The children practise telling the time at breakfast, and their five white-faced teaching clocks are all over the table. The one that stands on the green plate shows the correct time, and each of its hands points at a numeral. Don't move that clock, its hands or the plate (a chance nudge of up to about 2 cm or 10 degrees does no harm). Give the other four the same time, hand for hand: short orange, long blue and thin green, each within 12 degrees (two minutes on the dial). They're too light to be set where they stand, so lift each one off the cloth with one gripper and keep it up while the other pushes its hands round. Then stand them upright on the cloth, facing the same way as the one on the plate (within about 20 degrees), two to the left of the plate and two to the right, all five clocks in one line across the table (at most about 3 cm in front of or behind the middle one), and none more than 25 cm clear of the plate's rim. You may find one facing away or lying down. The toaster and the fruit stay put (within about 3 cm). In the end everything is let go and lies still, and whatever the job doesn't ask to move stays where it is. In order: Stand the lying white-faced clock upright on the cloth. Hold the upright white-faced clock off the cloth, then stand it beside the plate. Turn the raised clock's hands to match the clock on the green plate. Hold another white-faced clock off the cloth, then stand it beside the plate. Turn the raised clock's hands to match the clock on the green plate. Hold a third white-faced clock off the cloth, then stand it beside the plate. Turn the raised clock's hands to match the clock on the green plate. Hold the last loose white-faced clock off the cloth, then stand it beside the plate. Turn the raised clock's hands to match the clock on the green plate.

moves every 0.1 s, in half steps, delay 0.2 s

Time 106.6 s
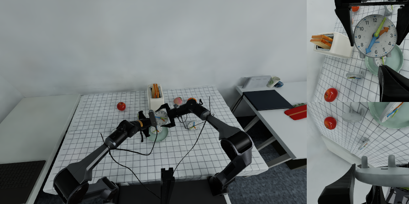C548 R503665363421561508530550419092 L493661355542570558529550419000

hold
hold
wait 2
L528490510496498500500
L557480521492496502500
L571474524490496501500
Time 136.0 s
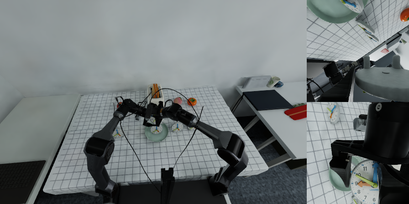C548 R494658365457575549519454587000 L506666363578562506531453583092

R504502500
R504502500
hold
R512486493500502498500
R521472483500504496500
R523470483
R517468485502502496500
R506474492
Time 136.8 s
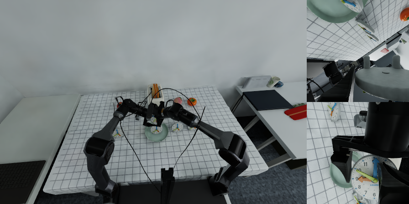C548 R497657364459577549519455587000 L506666363578562506531453582092

R500478494
R489494479504498506500
R482506463503494512500
R478512459504496508500
R476512463502500504500
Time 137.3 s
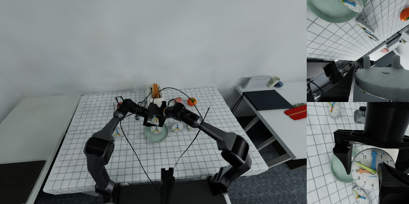C548 R499656362460578549519455587000 L506666363578562506531453582092

R479504481
R482500495
R486498501
R488496501
R488498499
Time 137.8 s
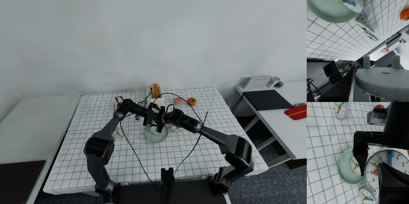C548 R497659357459577549519455587000 L506666363578562506531453582092

R488498499
R488498499
R488496499
R492496502
R494498500
R494496500
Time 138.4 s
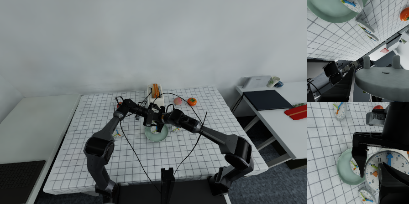C548 R496659357459577549520455587000 L506666363578562506531453582092

R496496500
hold
R500496500
R500496500
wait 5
R492506508
R485512515
R487514513
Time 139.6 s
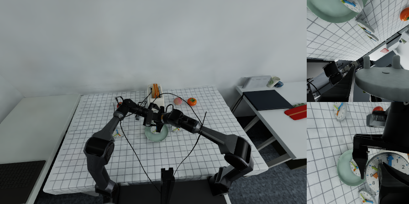C548 R495659357458576550520454587000 L506666363578562506531453582092

R493512510
R498510506
R498508506
R510514503500506492500
R522518499501510484500
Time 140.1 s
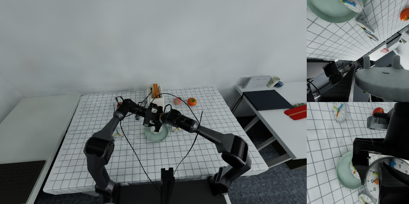C548 R493661358458576549519454587000 L506666363578562506531453582092

R530522496501516476500
R533524488500518468500
R533524490497516476500
R535522492497512484500
R536518496497506490500
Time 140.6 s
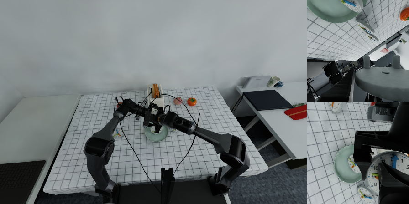C548 R496663358469578554520450584000 L506666363578562506531453582092

R538518496496504492500
R542516500496502494500
R542512504
R537506510
R533504512
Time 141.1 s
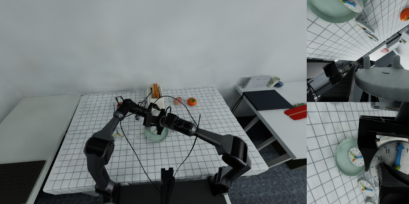C548 R501664357474580554521450584000 L506666363578562506531453582092

R529502514
R527500516
R521500511
R516498509
R512498507
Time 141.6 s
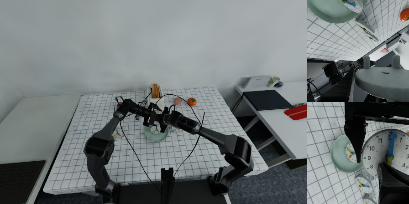C548 R505664360475580554521450584000 L506666364578562507531453582092

R512500505
R510502503
R508502500
R508502500
R508502500
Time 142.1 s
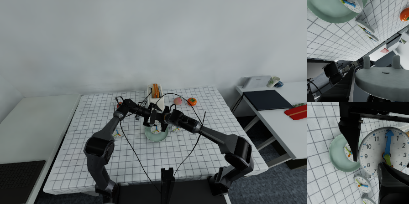C548 R506663361475580554521450584000 L506666364578562507531453582092

R508502500
R508502500
R506502500
R506502498
R504502498
hold
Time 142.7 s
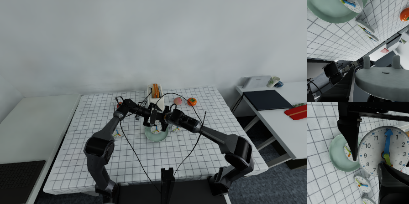C548 R506663361475581554521450584000 L506666364578562507531453582092

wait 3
R500500502
R502498504
R502498504
hold
R503482488
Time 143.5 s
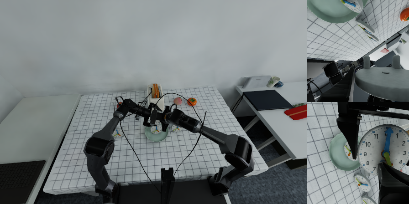C548 R507664361475581553520451584000 L506666363578562506531453582092

R507464474
R506462472
R499468476
R495482486
R492490492
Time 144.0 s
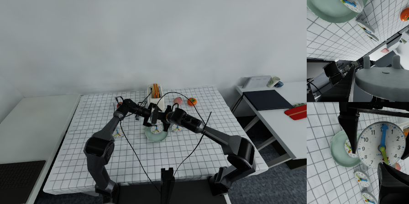C548 R509660359477582553521451585000 L506666363578562506531453582092

R491482518
R490472539
R489470547
R491478546
R490496530
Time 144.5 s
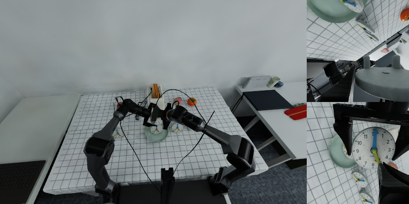C548 R508655361475581554521450584000 L506666363578562506531453582092

R491508518
R489522515
R487530519
R485526517
R485520511
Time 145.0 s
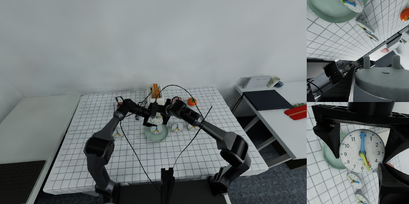C548 R508655366476581553521451584000 L506666363578562506531453582092

R496518498
R509520488
R513524481
R511518475
R502516472504500504500
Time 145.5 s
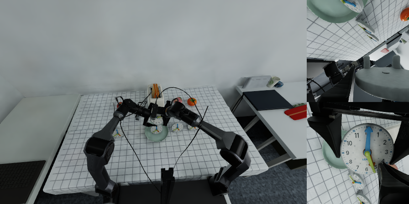C548 R510660366477582552520452585000 L506666363578562506531453582092

R494516468506500504500
R480516467506500504500
R472514468504498506500
R469508478504498506500
R471502486504498506500
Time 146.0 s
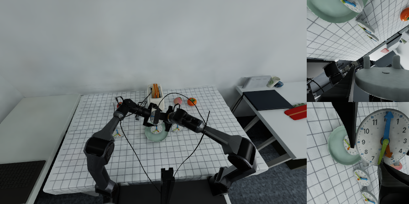C548 R512665360478582553520451585000 L506666363578562506531453582092

R476498495504498504500
R482498499
R486498499
R486500499
R486498501
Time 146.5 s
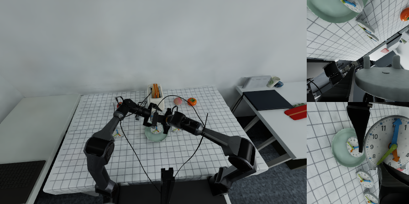C548 R509665358477582553521451585000 L506666363578562506531453582092

R488500501
R492500502
R494500500
hold
hold
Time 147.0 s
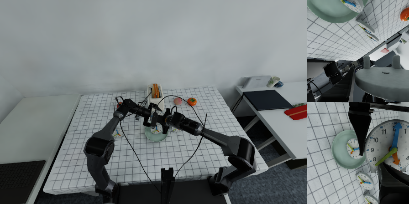C548 R508665358476581554520450584000 L506666363578562506531453582092

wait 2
R494500496
R488500491
R490500493
R496500496
hold
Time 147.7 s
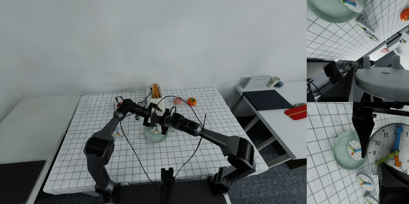C548 R506665357475581554520450584000 L506666363578562506531453582092

hold
R508486492
R515470485
R517470483
R519472485
R534480500503490516500
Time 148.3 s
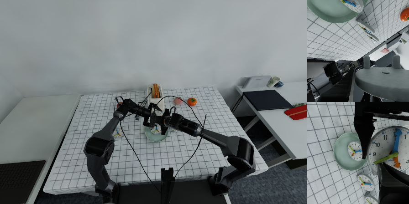C548 R506664356475580554521450584000 L506666363578562506531453582092

R551484513508478535500
R553490523510472543500
R542494528512472543500
R523496517508482529500
R510496507507490516500
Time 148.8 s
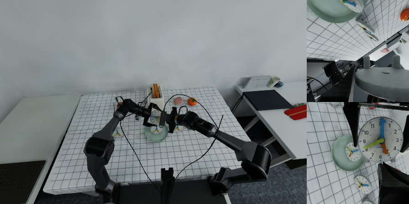C548 R514661358457573553521451585000 L506666363578562506531453582092

R502494500504498506500
R502494498
R504496498
R504496498
R504496498
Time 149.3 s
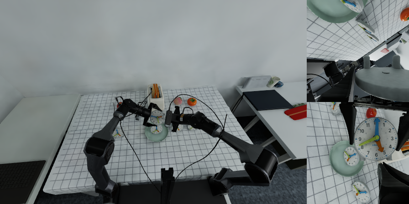C548 R515661360448568552519450585000 L506666363578562506531453582092

hold
hold
hold
hold
hold
